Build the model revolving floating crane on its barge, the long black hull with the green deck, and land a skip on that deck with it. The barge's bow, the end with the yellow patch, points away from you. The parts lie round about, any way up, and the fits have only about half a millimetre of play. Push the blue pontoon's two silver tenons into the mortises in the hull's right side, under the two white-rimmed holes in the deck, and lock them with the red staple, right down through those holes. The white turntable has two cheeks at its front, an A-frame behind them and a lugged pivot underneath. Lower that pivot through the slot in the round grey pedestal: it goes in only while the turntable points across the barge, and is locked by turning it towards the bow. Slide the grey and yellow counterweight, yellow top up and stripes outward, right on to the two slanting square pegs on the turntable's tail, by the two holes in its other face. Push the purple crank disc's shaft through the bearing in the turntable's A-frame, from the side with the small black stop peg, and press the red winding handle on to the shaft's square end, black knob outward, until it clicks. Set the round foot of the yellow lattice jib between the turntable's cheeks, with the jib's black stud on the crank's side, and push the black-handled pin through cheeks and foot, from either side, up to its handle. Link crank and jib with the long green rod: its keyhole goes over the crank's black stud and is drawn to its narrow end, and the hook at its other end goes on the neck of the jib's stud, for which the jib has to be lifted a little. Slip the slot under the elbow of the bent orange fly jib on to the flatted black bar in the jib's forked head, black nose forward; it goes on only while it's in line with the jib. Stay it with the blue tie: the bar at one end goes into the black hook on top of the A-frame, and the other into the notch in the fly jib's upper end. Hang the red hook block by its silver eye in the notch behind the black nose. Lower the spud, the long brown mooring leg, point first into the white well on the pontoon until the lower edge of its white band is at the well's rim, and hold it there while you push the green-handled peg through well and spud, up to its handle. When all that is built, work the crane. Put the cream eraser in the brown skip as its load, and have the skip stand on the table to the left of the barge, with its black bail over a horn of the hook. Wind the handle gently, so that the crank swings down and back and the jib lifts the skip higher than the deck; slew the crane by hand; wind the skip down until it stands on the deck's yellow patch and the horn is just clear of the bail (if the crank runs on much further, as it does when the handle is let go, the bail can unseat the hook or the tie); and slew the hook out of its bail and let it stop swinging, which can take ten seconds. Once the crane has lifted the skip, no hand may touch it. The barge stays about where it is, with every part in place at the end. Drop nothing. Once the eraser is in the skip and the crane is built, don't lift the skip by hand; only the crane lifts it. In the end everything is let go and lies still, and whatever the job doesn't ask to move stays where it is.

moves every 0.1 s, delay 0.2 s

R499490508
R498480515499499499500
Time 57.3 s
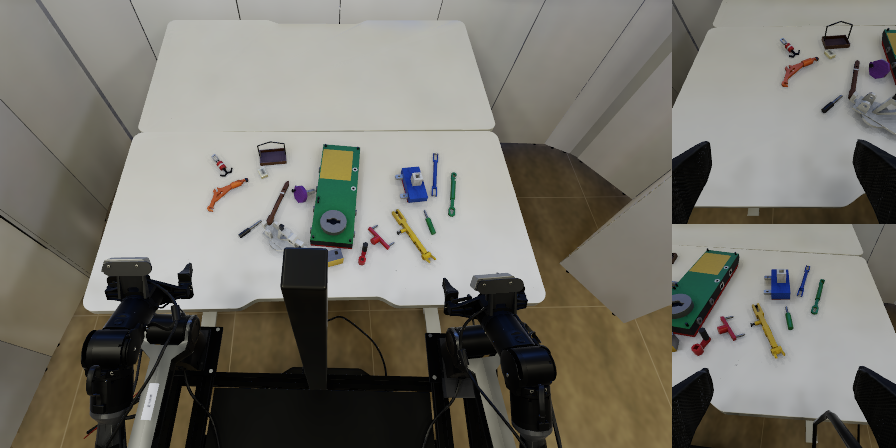C560 R574685323493553584599498510100 L417684327496557582600502504100

R495470533498499499500
R492463548498500500500
R490471564494502502492
R488481573491503503492
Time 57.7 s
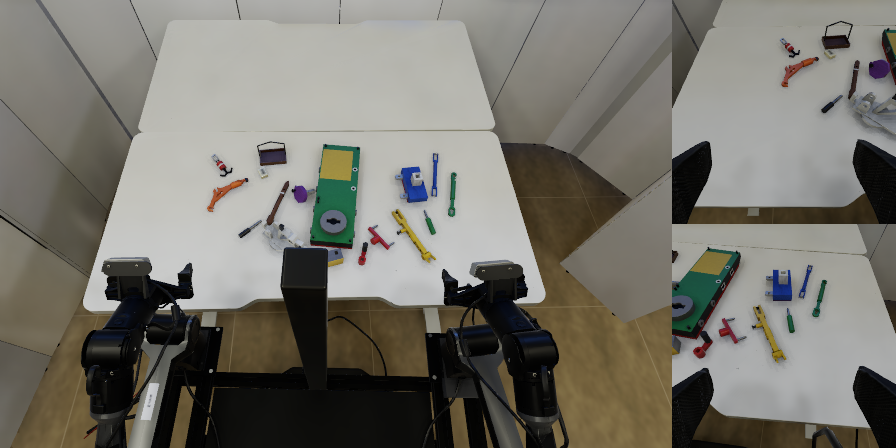C560 R573681329492557582599498511100 L417684327496557582600502504100

R489497577488504504484
R490508577487505505487
R493519576488504503482
R494525575488503502487
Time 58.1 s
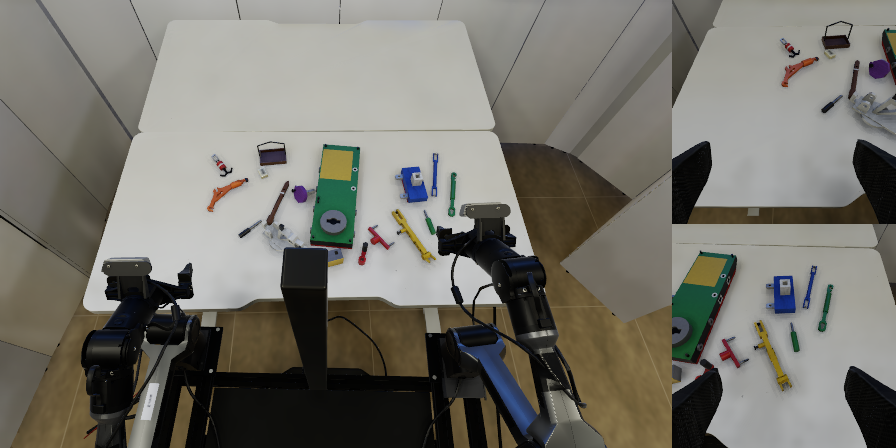C560 R570677351493568573600502508084 L417684327496557582600502504100

R495532572489502501481
R497535571490501501487
R497541569491500500482
R497541567493498499488
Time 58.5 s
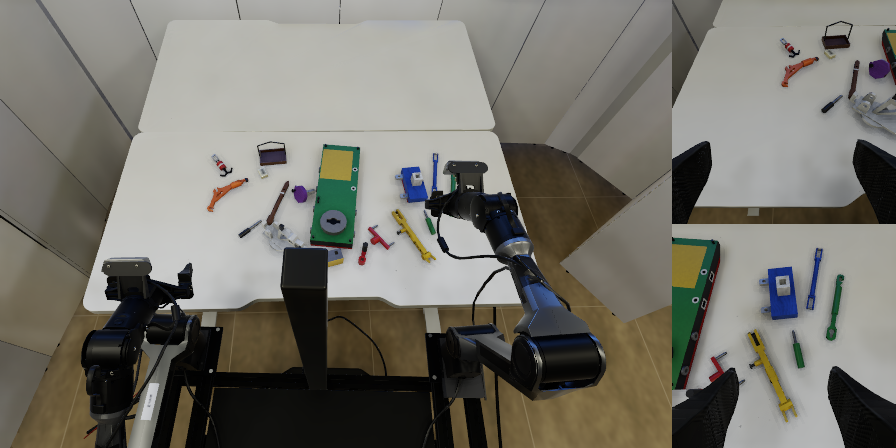C560 R568688374494580560600505504059 L417684327496557582600502504100

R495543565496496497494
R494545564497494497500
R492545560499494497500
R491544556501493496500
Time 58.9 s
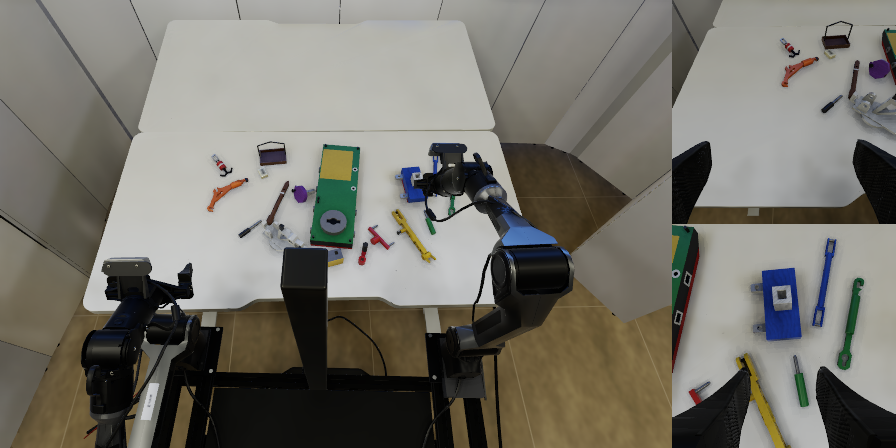C560 R567703395493586551600504506045 L417684327496557582600502504100

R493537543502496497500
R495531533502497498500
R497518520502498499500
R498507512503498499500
